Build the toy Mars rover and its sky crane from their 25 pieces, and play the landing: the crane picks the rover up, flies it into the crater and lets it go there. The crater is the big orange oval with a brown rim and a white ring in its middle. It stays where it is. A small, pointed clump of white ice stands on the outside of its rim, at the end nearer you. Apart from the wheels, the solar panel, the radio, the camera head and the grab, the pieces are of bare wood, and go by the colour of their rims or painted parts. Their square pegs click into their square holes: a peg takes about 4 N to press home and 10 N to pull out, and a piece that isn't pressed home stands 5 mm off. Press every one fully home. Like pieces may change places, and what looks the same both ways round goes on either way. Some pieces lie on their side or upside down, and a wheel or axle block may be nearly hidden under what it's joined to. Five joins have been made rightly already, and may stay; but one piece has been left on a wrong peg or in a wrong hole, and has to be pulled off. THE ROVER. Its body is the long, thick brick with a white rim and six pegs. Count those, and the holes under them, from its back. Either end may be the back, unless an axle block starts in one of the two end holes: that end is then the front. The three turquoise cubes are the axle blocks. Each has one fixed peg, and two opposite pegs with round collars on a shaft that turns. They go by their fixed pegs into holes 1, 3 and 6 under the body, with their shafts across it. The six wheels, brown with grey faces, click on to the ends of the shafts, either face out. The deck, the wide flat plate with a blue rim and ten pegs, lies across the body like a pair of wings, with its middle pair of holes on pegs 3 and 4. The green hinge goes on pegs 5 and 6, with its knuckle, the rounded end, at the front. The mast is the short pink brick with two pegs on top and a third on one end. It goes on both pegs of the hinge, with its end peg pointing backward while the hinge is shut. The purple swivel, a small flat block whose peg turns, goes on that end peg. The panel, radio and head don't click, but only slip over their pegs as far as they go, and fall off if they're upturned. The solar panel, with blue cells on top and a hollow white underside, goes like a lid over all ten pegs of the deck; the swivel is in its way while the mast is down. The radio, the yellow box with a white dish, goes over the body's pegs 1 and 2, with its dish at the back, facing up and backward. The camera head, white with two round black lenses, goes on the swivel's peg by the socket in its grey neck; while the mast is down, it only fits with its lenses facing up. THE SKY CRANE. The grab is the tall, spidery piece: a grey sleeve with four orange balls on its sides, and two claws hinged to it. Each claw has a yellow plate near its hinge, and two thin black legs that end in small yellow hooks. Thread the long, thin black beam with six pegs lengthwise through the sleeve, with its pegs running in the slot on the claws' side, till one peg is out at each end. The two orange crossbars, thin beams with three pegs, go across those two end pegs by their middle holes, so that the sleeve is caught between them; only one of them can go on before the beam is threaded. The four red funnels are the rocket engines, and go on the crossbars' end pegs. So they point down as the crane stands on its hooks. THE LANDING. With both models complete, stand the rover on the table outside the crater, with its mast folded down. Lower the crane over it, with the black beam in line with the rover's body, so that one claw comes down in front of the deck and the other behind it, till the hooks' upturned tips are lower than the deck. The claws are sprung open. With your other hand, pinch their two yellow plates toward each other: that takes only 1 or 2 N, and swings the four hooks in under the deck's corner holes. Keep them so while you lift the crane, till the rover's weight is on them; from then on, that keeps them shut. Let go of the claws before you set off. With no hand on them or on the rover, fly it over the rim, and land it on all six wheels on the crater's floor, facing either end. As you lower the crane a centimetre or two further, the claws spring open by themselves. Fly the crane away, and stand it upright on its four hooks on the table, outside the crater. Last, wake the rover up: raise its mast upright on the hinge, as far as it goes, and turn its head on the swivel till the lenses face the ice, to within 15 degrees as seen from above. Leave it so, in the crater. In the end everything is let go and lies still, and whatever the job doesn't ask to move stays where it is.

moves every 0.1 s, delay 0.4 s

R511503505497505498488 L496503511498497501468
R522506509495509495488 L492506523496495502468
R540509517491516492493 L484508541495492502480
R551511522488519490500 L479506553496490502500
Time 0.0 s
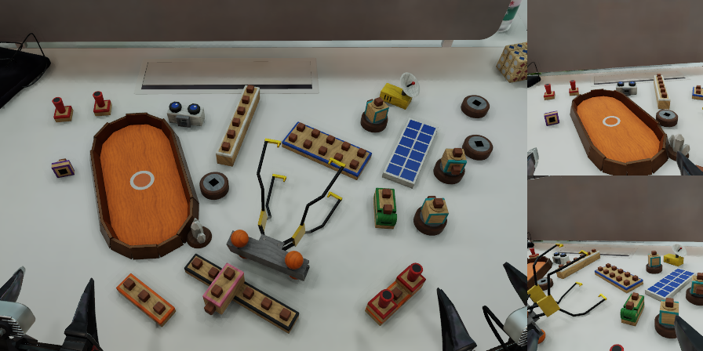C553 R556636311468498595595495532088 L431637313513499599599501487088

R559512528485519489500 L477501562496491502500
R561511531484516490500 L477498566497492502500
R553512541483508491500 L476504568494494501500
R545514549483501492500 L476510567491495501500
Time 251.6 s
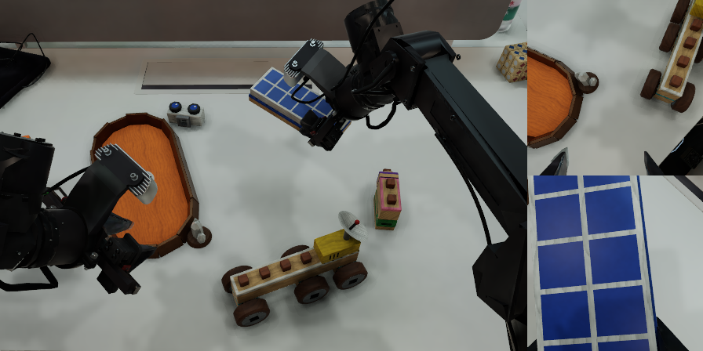C553 R511637381458579545562488578064 L457631323543577546571503429048

R480499443484517497490
R483504440484518496490
R493511443489517497490
R501517448494516498490
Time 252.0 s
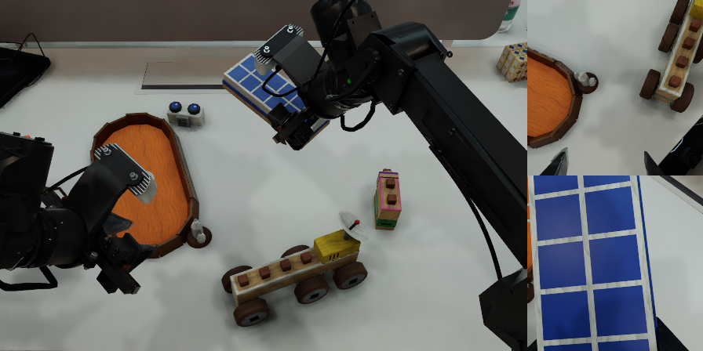C553 R501628368463581545571494570064 L457630323544577546571502429048

R512524454500515501490
R517529458505515503490
R517528462506513505490
R513525468507511506490
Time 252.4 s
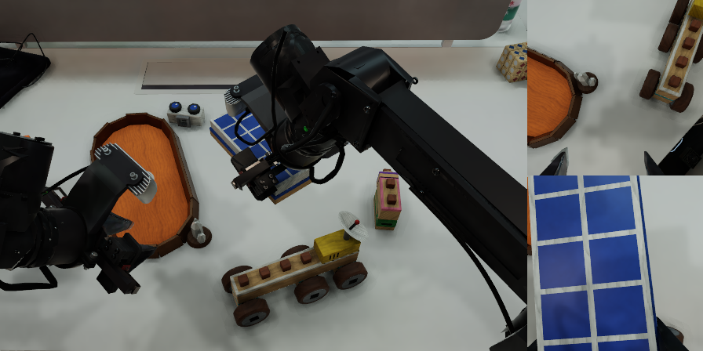C553 R497631346475590536582500557064 L457630323544577546571502429048

R509521479506508505490
R505519487505506504490
R501516497504504502490
R499515502502502501490
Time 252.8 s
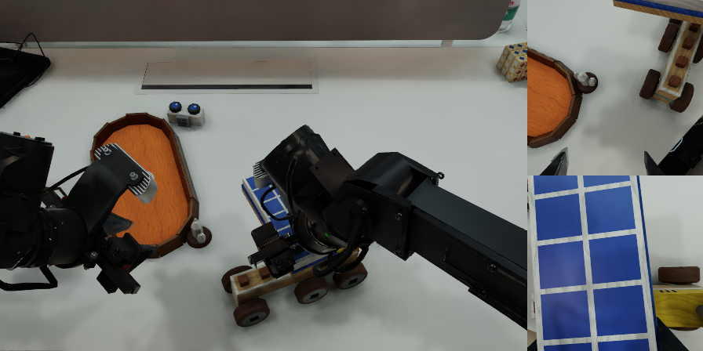C553 R506645326481589542591500542064 L457630323544577546571502429048

R498508505
R498503505
R498501504
R498501504
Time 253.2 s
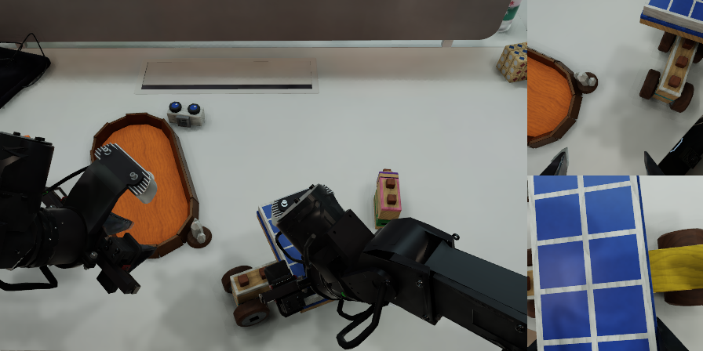C553 R508651321481587545593501537064 L457630323544577546571502429048

R498501504
R499501504
R499500503
hold
hold
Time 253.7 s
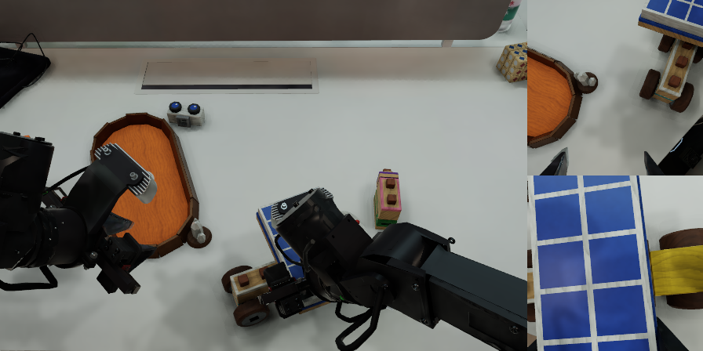C553 R508652322481587545593501537064 L457630323544577546571502429048

hold
hold
R501500500501499499490
R501501500
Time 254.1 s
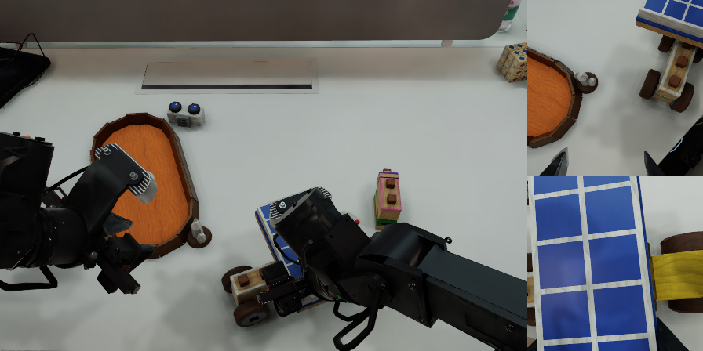C553 R508653322481587546593501537064 L457630323544577546571502429048

R501502500
R501503499
R501506499
R501509499
R501508499
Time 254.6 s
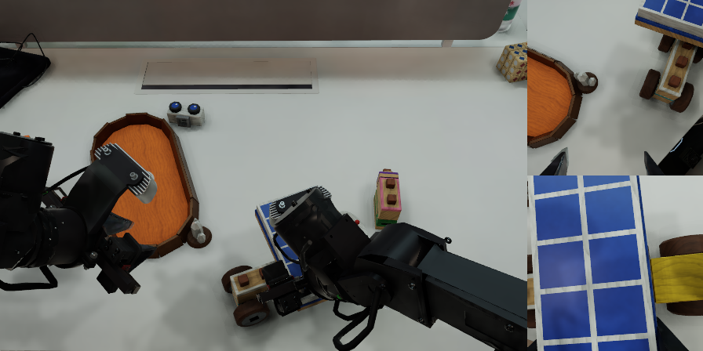C553 R508653323481586547593500537064 L457630323544577546571502429048

R501505498
R500504499
R500504499
R501503499
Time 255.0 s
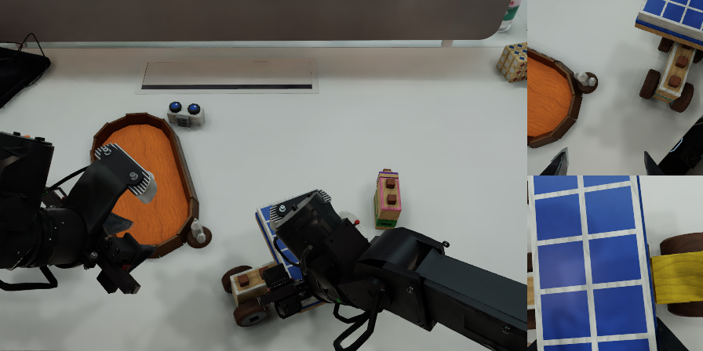C553 R508654322481586547593500537064 L457630323544577546571502429048

R501504499
R501504499
R501504499
R501506499
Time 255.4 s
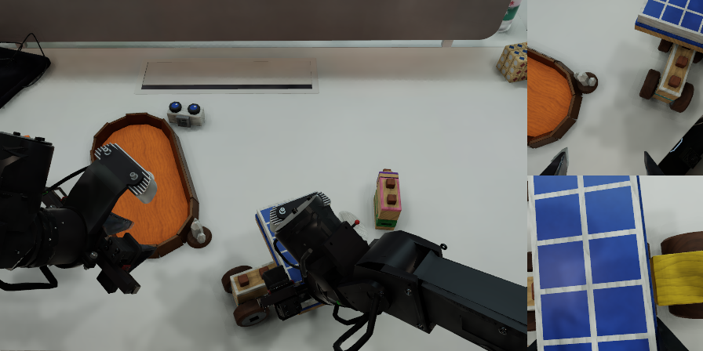C553 R508655323481586547593500537064 L457630323544577546571502429048

R500507499
R500505499
R500503499
hold
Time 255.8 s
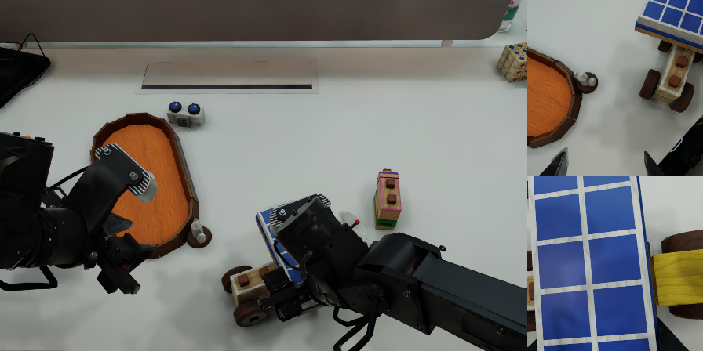C553 R508656322481586547593500537064 L457630323544577546571502429048

hold
hold
hold
hold
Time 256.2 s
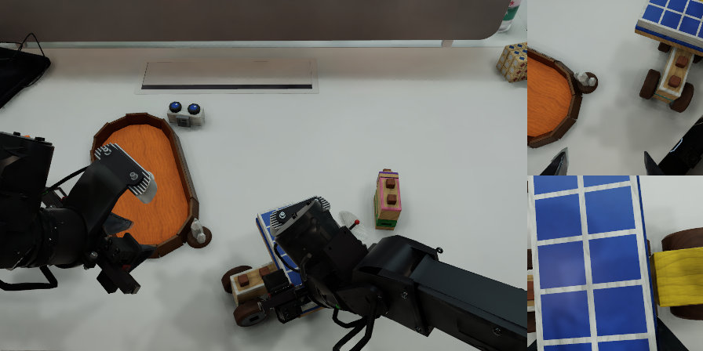C553 R508658322481586547593500537064 L457630323544577546571502429048

hold
R501501500500500499524
R501501500500501500524
R501501499500500500517
R500501498
R502490492
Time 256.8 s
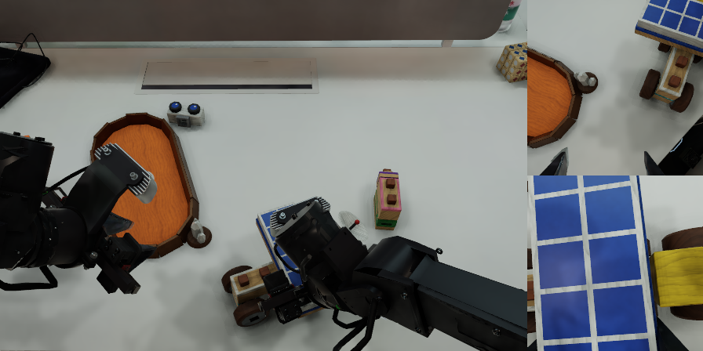C553 R508658322481586547593500537066 L457630323544577546571502429048

R504479487
R505470485498500500460
R506467486497501499460
R503472496490501494460
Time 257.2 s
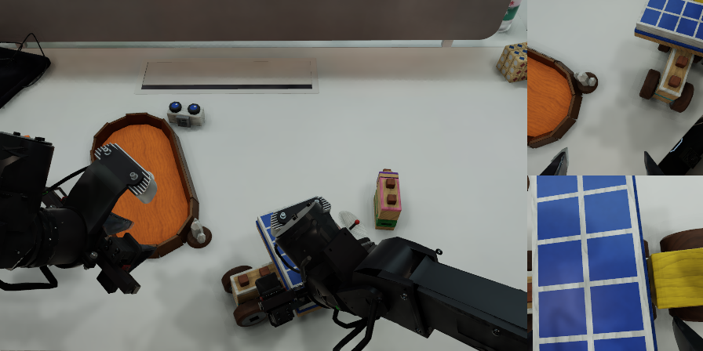C553 R508658322482586547593500537086 L457630323544577546571502429048

R500476506484500491474
R498489513477500489486
R499499513473499488500
R498508511473499490500
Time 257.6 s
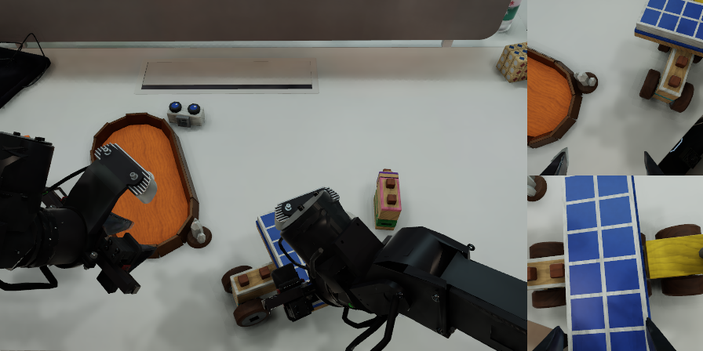C553 R509646319482587546593500537047 L457630323544577546571502429048

R499513507475500492500
R500512503481500494500
R500510500485500496500
R501505496491499498500
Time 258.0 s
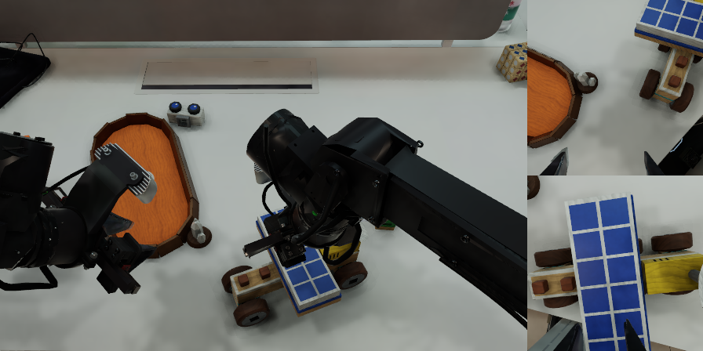C553 R506641327493597523593498536028 L457630323544577546571502429048

R501502494495499499500
R501500495497499500500
R501500496
R501501496
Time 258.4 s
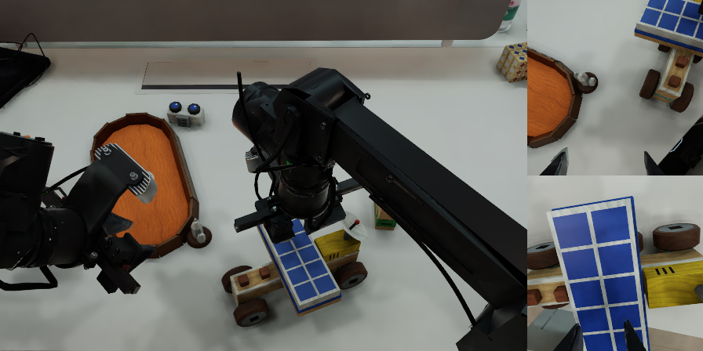C553 R505645331499600504594499535028 L457630323544577546571502429048

R501501496
R501500497
R501500498
hold
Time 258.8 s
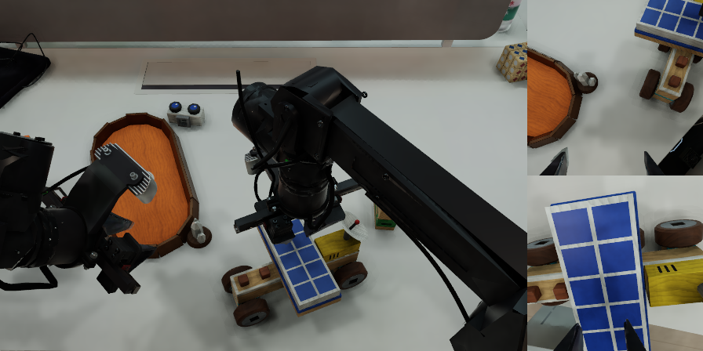C553 R505645330499600502593500536028 L457630323544577546571502429048

hold
hold
hold
R500508500
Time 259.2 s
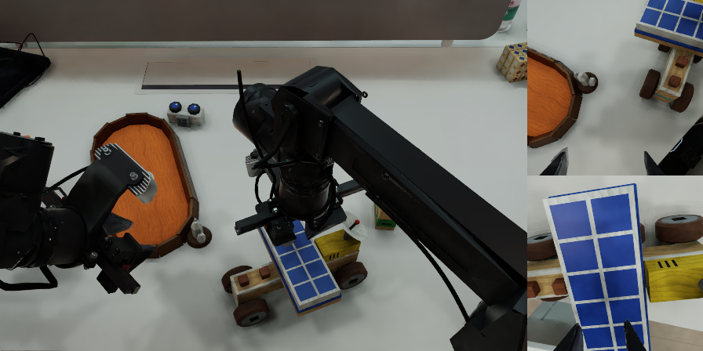C553 R505645329500600500593500536028 L457630323544577546571502429048

R500516501
R499516502
R498510503
R498509502501500500500
R499512501499500499500
R500514501
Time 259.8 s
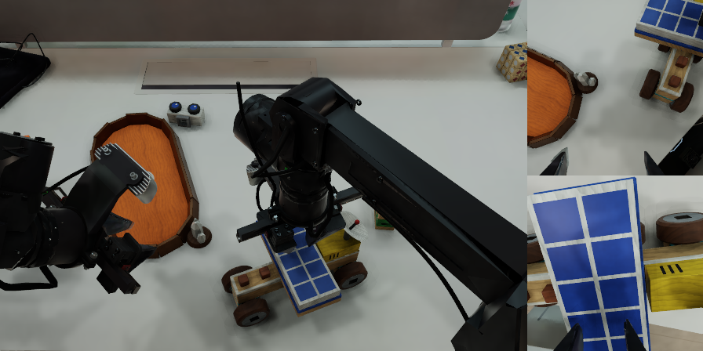C553 R506651329501600498593499536028 L457630323544577546571502429048

R501516501498500497500
R500515502499500497500
R501514502499500497500
R501514502
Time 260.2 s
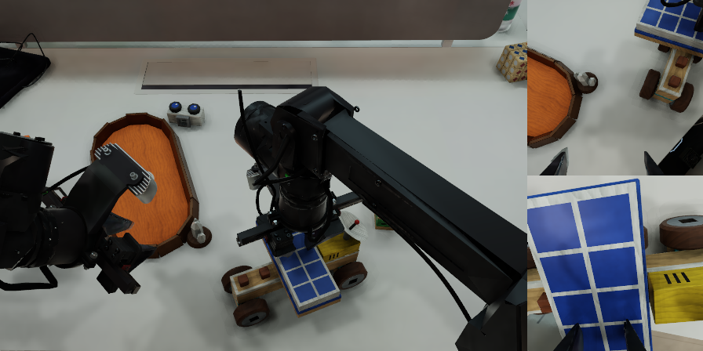C553 R506652329501600498593500536028 L457630323544577546571502429048

R501513502
R501513502
R501513502
R501507503501500499500
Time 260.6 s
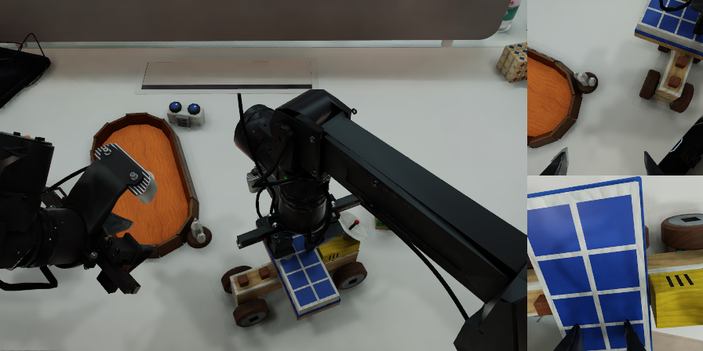C553 R506653328501600497593500536028 L457630323544577546571502429048

R500501504502500500500
R499497504
R499493504503500500500
R500486502
R501481500
R502476500
R502476499
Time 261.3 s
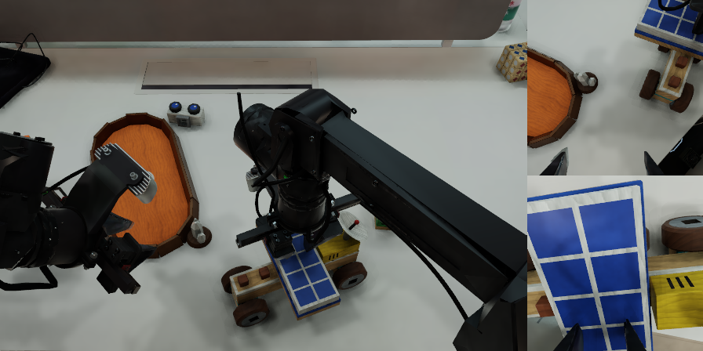C553 R505653329501600498593500536028 L457630323544577546571502429048

R503485498
R503495498
R502500499
hold
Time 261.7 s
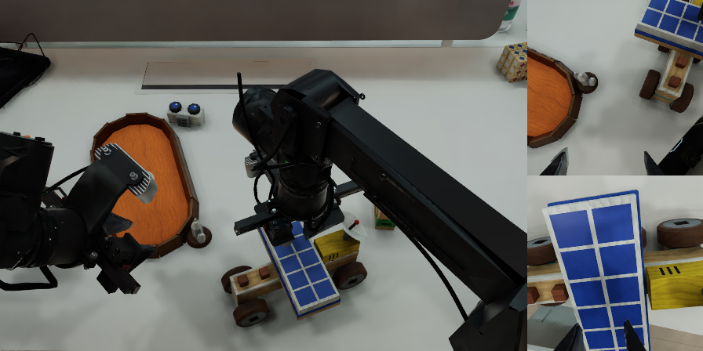C553 R505645330499600500593501536028 L457630323544577546571502429048

hold
hold
hold
hold
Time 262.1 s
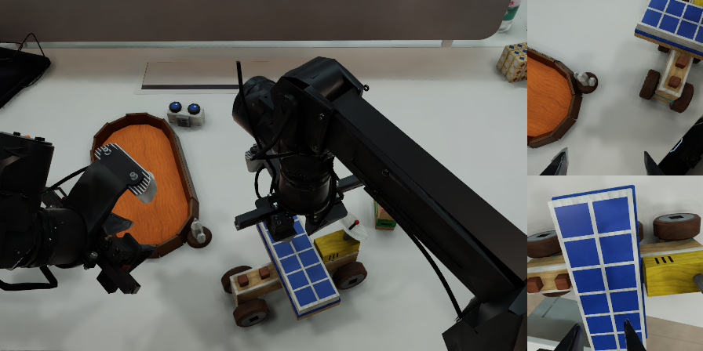C553 R505643329500600500593500536028 L457630323544577546571502429048

hold
R500497501504500503528 L499505512501497500531
R500494502508500507528 L498509524501495500531
R500482504511501509517 L498515544502490500520
R499473507512501510500 L497520557503487500500
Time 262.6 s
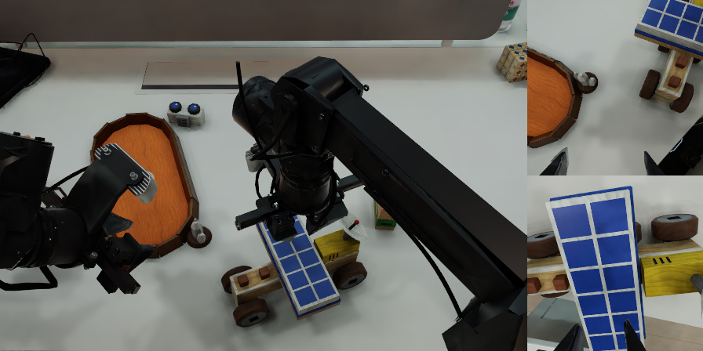C553 R506643329501600500593499536028 L457630323544577546571502429048

R508479512509504507500 L497521568504485499500
R517488518505507505500 L496521572504485499500
R532496529503511503500 L497521573504485498500
R541499536502514503500 L497521572505486498500
